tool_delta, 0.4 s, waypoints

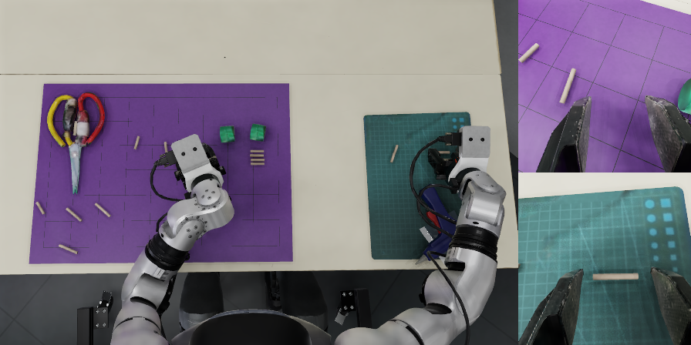R 380 838 195, 0 77 64, 100 0 -1, 49. L -110 818 188, -30 66 69, 92 0 40, 39. Camera 864, 2 98 18, 100 -2 0

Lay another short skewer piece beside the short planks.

R500500500500500500501 L526447529542498463501
